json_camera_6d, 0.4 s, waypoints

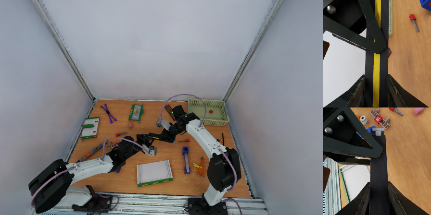R -3 175 774, -68 50 53, 29 -48 83, 20. L -53 170 782, 71 -34 61, -1 87 50, 27. Camera 895, 0 -63 -77
{"right": {"position": [-0.003, 0.175, 0.774], "rotation": [-0.672, -0.717, -0.186, 0.285, -0.482, 0.828], "gripper": 0.020}, "left": {"position": [-0.053, 0.170, 0.782], "rotation": [0.701, 0.363, -0.614, -0.010, 0.866, 0.501], "gripper": 0.027}}

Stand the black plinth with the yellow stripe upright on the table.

{"right": {"position": [-0.003, 0.174, 0.774], "rotation": [-0.675, -0.714, -0.189, 0.287, -0.490, 0.823], "gripper": 0.000}, "left": {"position": [-0.053, 0.170, 0.782], "rotation": [0.695, 0.368, -0.618, -0.013, 0.866, 0.501], "gripper": 0.044}}
